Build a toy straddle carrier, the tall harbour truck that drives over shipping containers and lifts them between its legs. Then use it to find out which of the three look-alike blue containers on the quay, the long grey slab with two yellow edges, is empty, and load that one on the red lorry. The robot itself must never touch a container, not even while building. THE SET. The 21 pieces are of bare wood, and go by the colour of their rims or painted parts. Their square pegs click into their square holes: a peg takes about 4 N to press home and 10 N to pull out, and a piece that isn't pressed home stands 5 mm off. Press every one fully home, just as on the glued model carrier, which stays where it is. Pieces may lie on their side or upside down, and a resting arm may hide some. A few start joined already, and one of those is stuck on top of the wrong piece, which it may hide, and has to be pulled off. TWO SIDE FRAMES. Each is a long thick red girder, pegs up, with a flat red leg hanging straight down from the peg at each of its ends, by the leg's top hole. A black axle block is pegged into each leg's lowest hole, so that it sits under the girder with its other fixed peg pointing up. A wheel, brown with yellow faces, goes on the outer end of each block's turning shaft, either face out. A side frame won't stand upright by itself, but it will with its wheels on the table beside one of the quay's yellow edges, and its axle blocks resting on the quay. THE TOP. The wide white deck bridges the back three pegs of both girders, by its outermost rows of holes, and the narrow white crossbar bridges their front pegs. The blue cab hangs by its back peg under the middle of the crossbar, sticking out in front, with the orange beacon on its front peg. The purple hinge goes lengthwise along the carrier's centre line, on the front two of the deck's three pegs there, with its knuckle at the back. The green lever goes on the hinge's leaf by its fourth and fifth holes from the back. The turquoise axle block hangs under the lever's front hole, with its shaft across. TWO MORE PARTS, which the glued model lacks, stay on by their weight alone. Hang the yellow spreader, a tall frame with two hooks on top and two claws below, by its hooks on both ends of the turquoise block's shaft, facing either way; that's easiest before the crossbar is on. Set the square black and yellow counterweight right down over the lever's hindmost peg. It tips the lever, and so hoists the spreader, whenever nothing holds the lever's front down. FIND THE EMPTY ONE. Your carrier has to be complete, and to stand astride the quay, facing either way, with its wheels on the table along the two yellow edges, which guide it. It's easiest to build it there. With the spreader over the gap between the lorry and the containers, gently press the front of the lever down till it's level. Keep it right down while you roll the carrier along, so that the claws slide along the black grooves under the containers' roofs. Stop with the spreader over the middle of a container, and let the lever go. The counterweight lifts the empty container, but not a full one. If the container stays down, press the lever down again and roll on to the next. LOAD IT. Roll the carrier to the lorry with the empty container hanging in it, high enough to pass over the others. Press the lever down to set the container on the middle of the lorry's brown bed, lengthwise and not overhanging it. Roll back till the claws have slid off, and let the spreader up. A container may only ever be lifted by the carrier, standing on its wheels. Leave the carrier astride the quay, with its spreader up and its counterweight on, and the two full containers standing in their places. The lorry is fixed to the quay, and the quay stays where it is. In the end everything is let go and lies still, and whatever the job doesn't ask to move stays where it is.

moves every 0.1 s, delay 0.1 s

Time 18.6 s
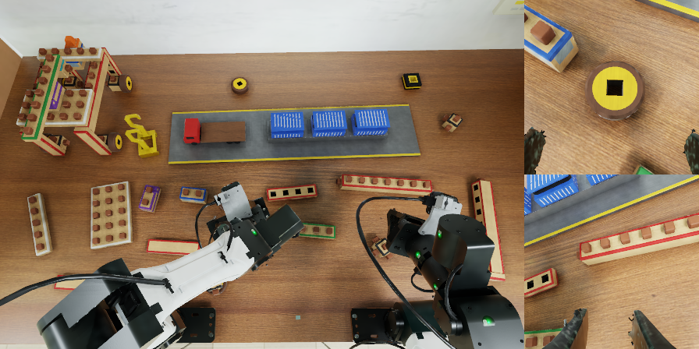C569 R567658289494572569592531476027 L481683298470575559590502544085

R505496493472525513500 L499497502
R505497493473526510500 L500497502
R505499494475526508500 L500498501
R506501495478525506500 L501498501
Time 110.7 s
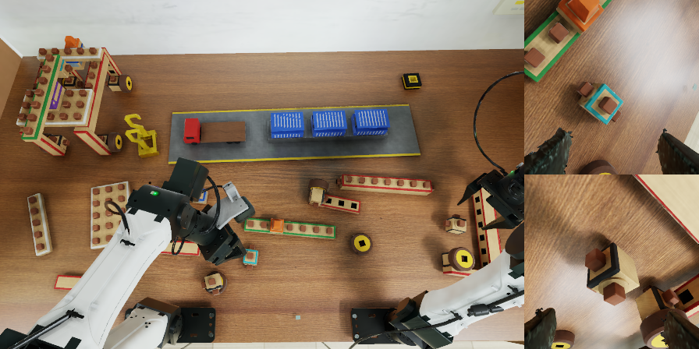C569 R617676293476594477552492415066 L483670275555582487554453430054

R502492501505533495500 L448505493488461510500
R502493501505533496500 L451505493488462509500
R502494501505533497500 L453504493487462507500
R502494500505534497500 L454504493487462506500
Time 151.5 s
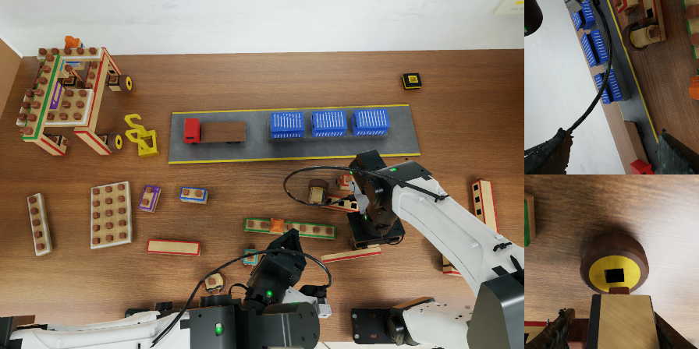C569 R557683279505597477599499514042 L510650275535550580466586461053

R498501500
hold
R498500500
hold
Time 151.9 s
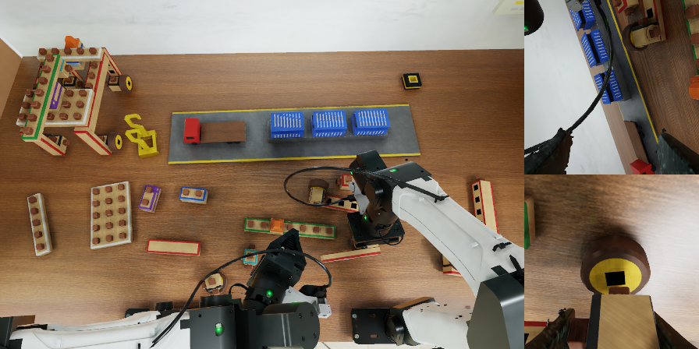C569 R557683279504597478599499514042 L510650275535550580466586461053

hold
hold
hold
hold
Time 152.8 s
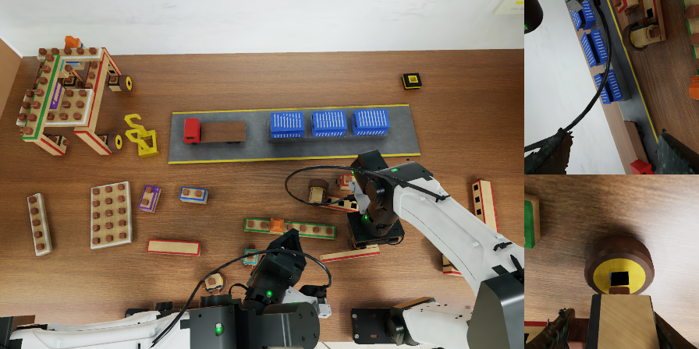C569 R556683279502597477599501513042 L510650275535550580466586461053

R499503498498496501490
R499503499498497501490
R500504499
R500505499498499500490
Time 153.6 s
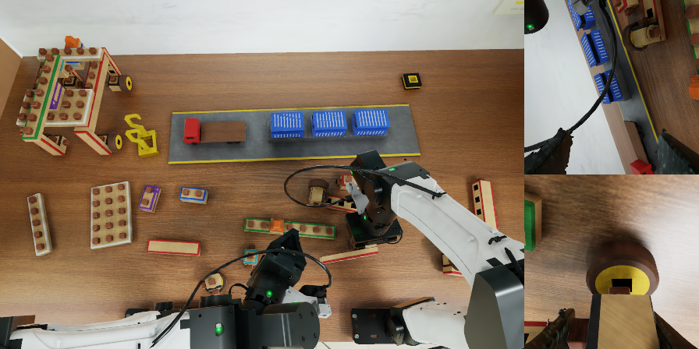C569 R556684279501597475598503517042 L510650275535550580466586461053

R500504499
R500503499
R500503499
R500504498498500499490
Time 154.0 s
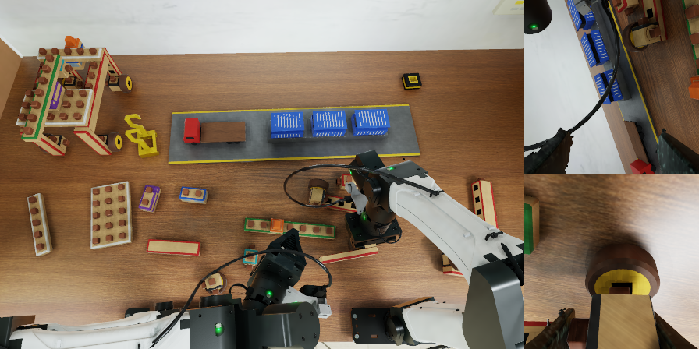C569 R556685279501597475599503517042 L510650275535550580466586461053

R500504498
R500504498
R500504498497500499490
R500505498497500499490
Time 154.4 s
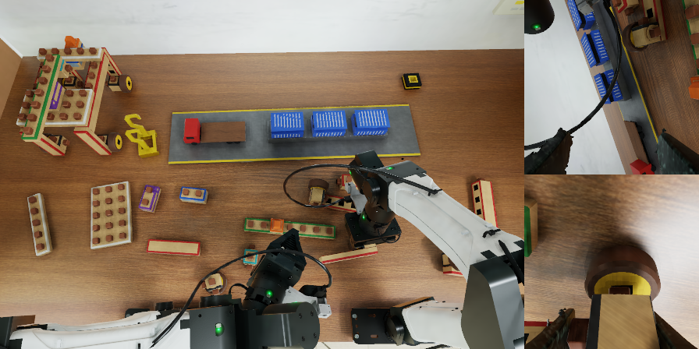C569 R556686279502597474599503517042 L510650275535550580466586461053

R500504498
R500504498
R500504498
R500504498
R500504498
R500504498
R500504498
R500504498
R500504498
R500504498
R500504498
R500504498
R500504498
R500504498
R500504498
R500496498
R501488498499500500490
R500483500
R499479504
R498483509506499501490
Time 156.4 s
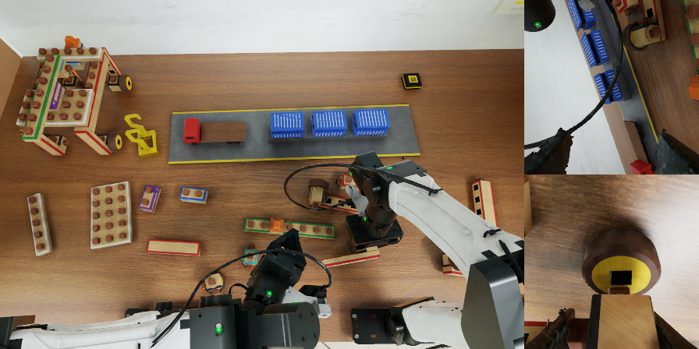C569 R557684277502596471599503517042 L510650275535550580466586461053

R498489510507499500490
R499493507507499499490
R499495506507499498490
R500498504505499498490
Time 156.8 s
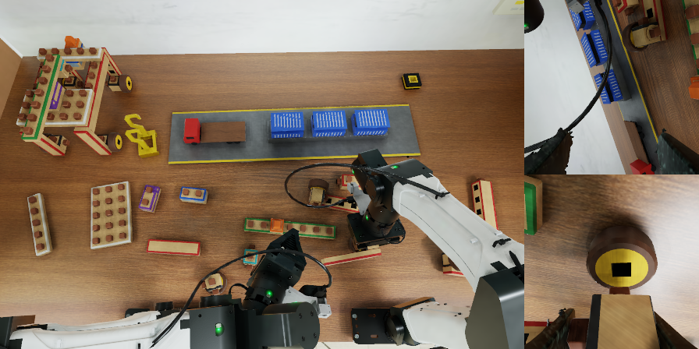C569 R557682278501597474598503517042 L510650275535550580466586461053

R501502502503499498490
R501504500
R501504499
R501502499
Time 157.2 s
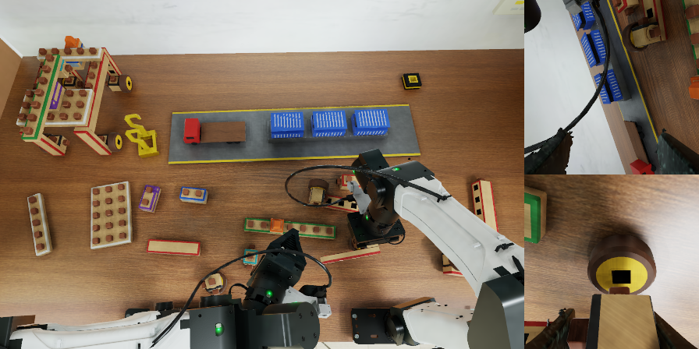C569 R556682279501597477598503517042 L510650275535550580466586461053

R501501499
hold
hold
hold
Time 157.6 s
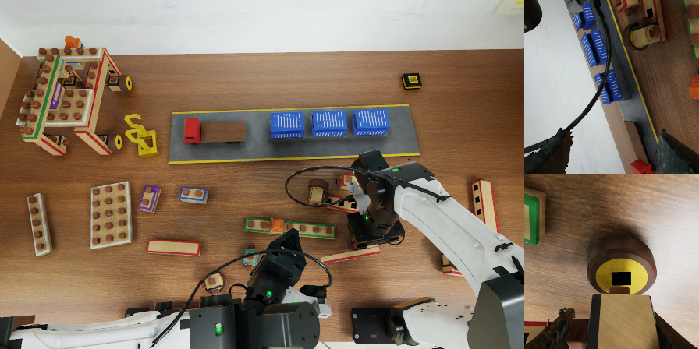C569 R556683279501597477598503517042 L510650275535550580466586461053

hold
hold
hold
hold
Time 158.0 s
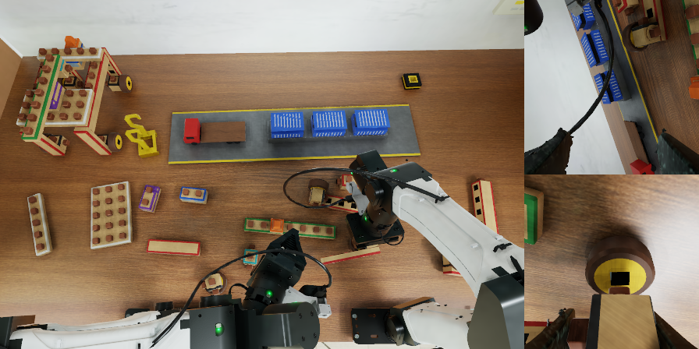C569 R557683279503597478598501519042 L510650275535550580466586461053

hold
R501501499
R501503499499500499490
R501503499
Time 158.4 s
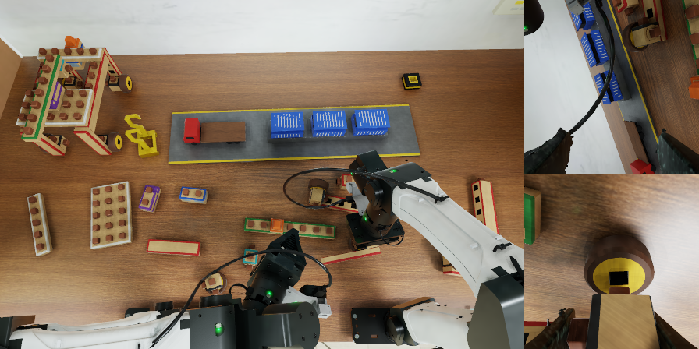C569 R557683278503597477598501518042 L510650275535550580466586461053

R501504500498500499490
R501505499
R500505499
R500504500498500500490
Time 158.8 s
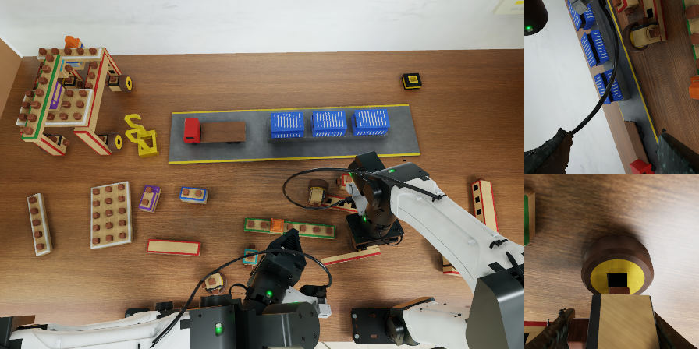C569 R557684278504597476598500518042 L510650275535550580466586461053

R500505500
R500505500497500500490
R500504500
R500503500
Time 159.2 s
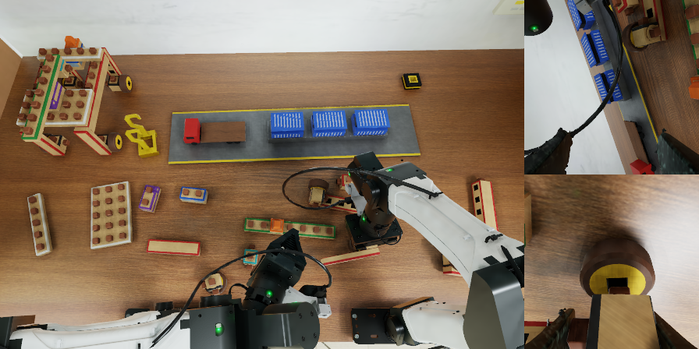C569 R557685278505597474598500518042 L510650275535550580466586461053

R500502501
R500503501
R500503501498500500490
R500503500
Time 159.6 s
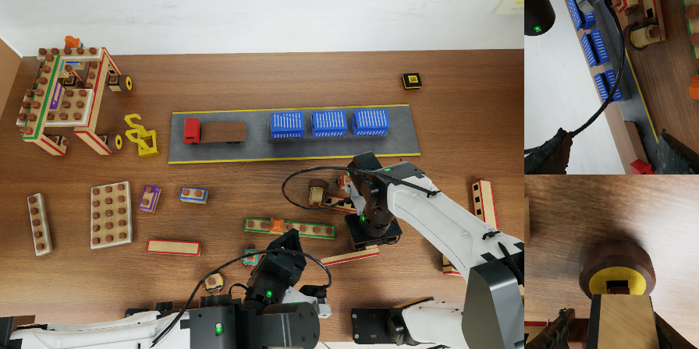C569 R557685278505597474598500518042 L510650275535550580466586461053

R500503500
R500504501
R500505500
R500504500
R500504500
R500504500
R500504500
R500504500
R500504500
R500504500
R500504500
R500504500
R500504500
R500504500
R500504500
R500504500
R500504500
R500504500
R500496499
R501489498
R500484499
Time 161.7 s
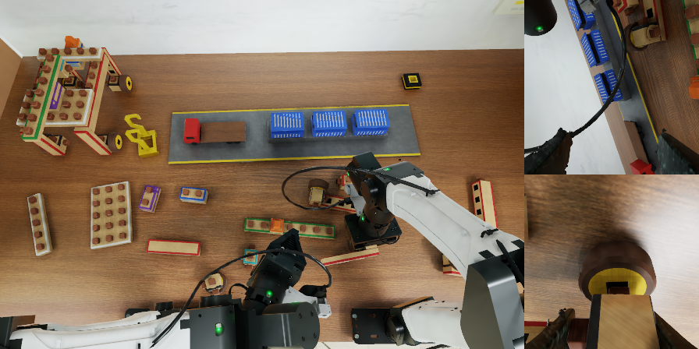C569 R557686277505596473598500518042 L510650275535550580466586461053

R499479502
R496482509506500502490
R495487512508500504490
R495491511508500504490
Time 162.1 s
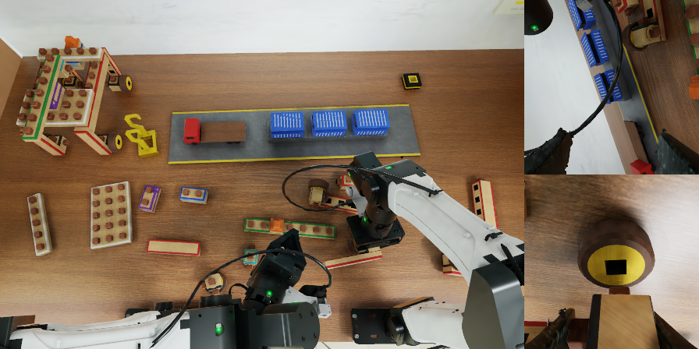C569 R558683276506596471598499518042 L510650275535550580466586461053

R495493509507500504490
R496496507506500503490
R497499504504500502490
R498501502
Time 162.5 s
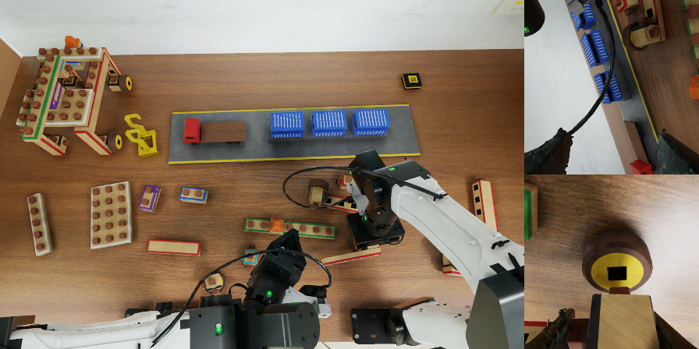C569 R557683278504597476598500518042 L510650275535550580466586461053

R499501500
hold
hold
R498498500
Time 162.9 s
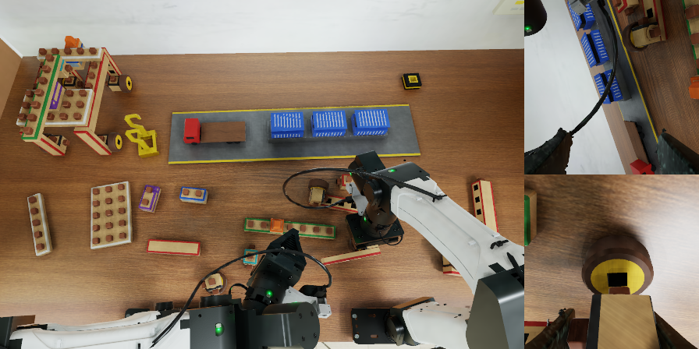C569 R557683278504597477598500518042 L510650275535550580466586461053

R498498501
R499498501
R499498501
R499498501
R499498500
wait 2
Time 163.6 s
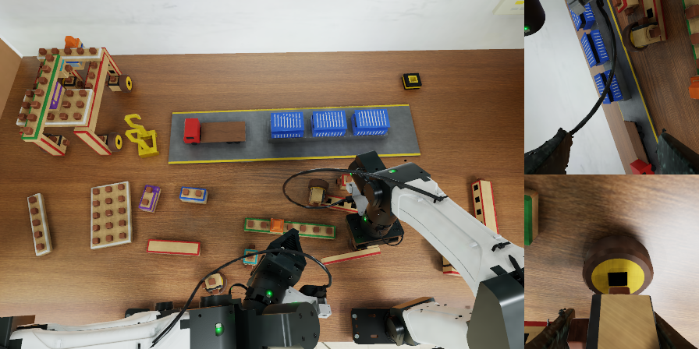C569 R557683278504597478598500518042 L510650275535550580466586461053

hold
hold
R499501500499495502490
R499502500499490503490
R499503500499491502490
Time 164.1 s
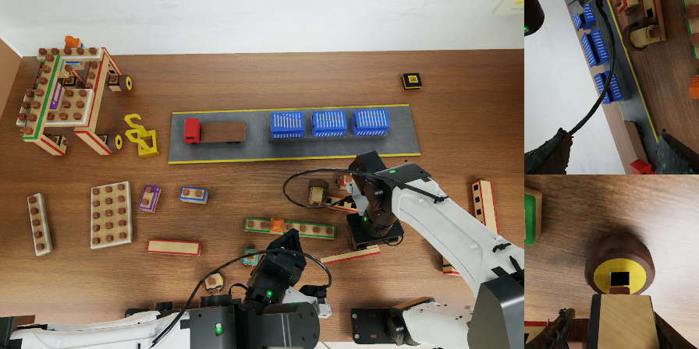C569 R556683278503597478598502520042 L510650275535550580466586461053

R500505500498493501490
R500506500498495500490
R500507499497496500490
R501507499496497500490
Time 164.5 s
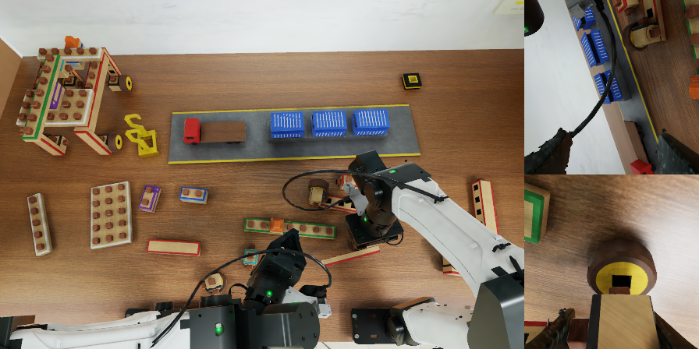C569 R556683279503598478597503524042 L510650275535550580466586461053

R501507498496498499490
R501507499497498500490
R501506499497498500490
R501506499497498499490
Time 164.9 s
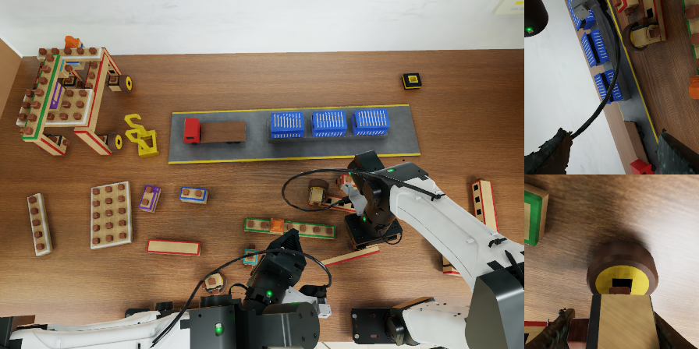C569 R556684279503597477597503525042 L510650275535550580466586461053

R501507498497498499490
R501506499497499499490
R501507499497499499490
R501507498496499499490
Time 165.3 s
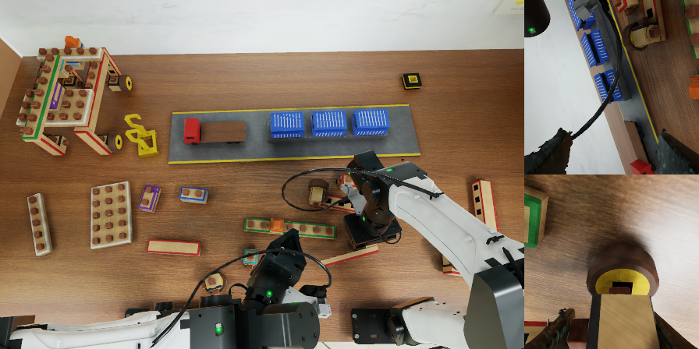C569 R556685279503597476597503525042 L510650275535550580466586461053

R501507498496499499490
R501506499497499499490
R501505499
R501504499
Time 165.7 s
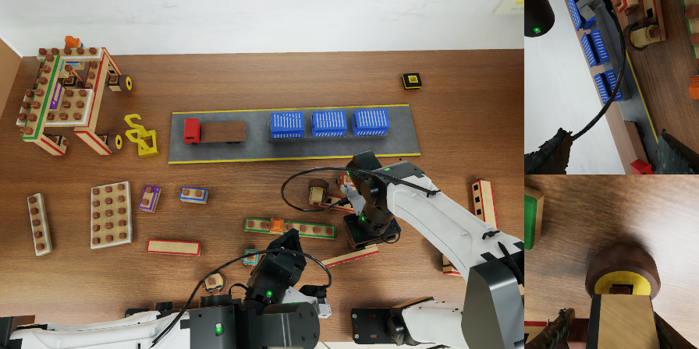C569 R556685279503597475597503525042 L510650275535550580466586461053

R501504499
R501504499
R501503500
R501503500
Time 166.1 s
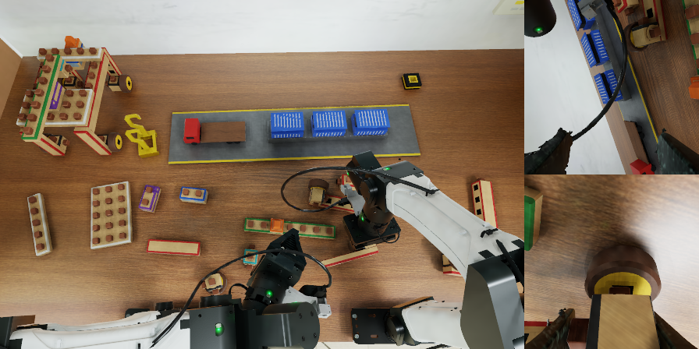C569 R556686279504597474597503525042 L510650275535550580466586461053

R501503500
R501503500
R501503500
R501503500
R500503500
R501503500
R501503500
R501503500
R501496499
R501488498
R500483500
R499479503
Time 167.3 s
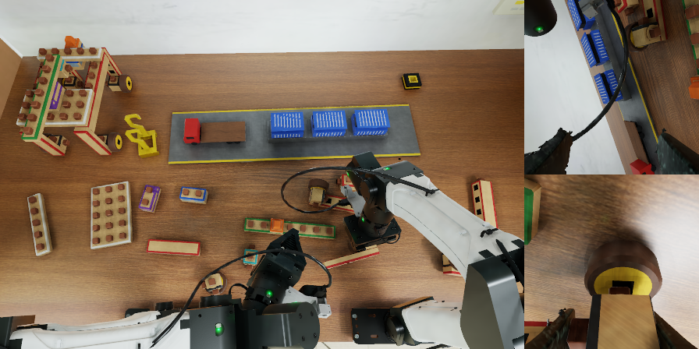C569 R557685276505596471597503525042 L510650275535550580466586461053

R498483509506499501490
R499488509508498500490
R500491508509498500490
R501493507509498499490
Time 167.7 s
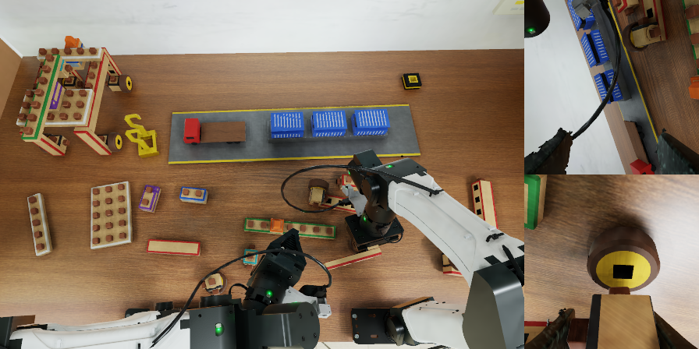C569 R556682277504596472597503526042 L510650275535550580466586461053

R501497504506498499490
R502501501504499498490
R502502500503499498490
R503502500
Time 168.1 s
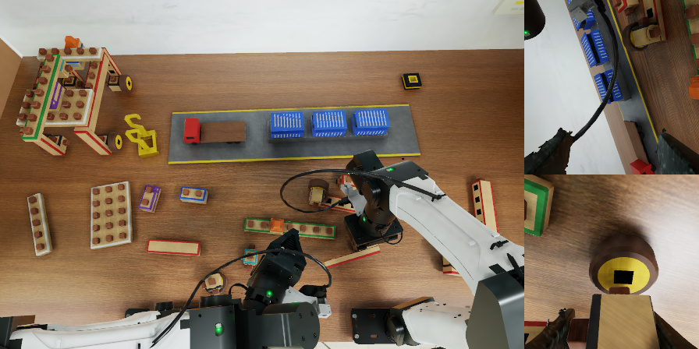C569 R556683278504597476596502527042 L510650275535550580466586461053

R503500500
R502498500
R502498501
R502498501
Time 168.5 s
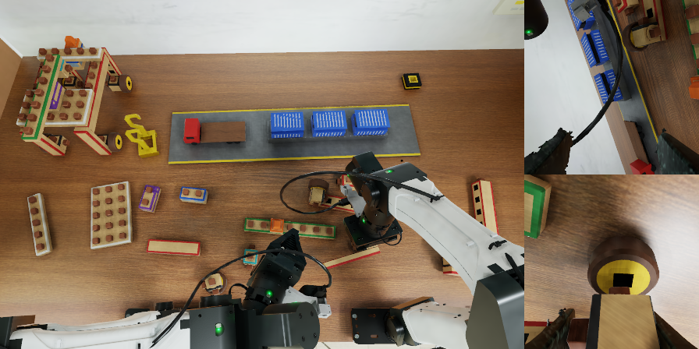C569 R556683278505597477596502528042 L510650275535550580466586461053

R502498501
R502498501
R501498501
R501498501
hold
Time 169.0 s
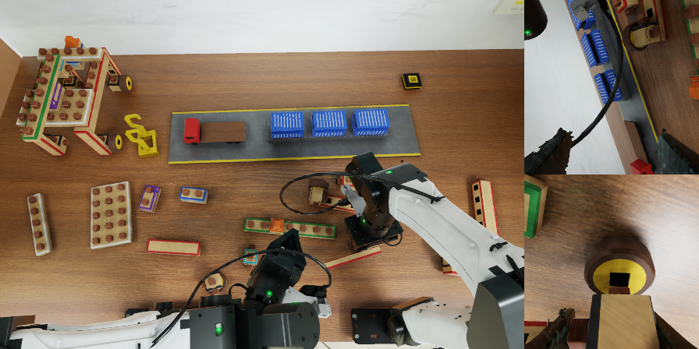C569 R557683278506597478596500528042 L510650275535550580466586461053

hold
hold
hold
R499501500500510499490
R498503500500519497490
